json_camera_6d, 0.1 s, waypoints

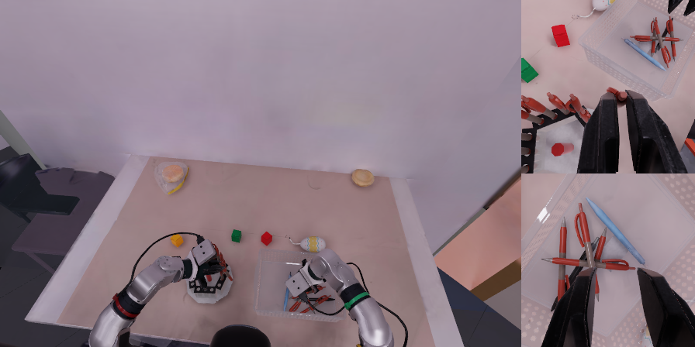R 125 344 858, -28 63 72, -55 -72 42, 31. L -116 270 802, 71 17 68, 49 58 -65, 7. Camera 991, 1 -69 -73
{"right": {"position": [0.125, 0.344, 0.858], "rotation": [-0.783, 0.280, -0.556, -0.554, -0.721, 0.416], "gripper": 0.031}, "left": {"position": [-0.116, 0.270, 0.802], "rotation": [0.507, -0.795, -0.332, 0.488, 0.582, -0.650], "gripper": 0.007}}

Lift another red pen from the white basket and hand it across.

{"right": {"position": [0.135, 0.360, 0.863], "rotation": [-0.741, 0.362, -0.565, -0.635, -0.653, 0.414], "gripper": 0.032}, "left": {"position": [-0.128, 0.270, 0.804], "rotation": [0.567, -0.776, -0.275, 0.509, 0.593, -0.624], "gripper": 0.000}}
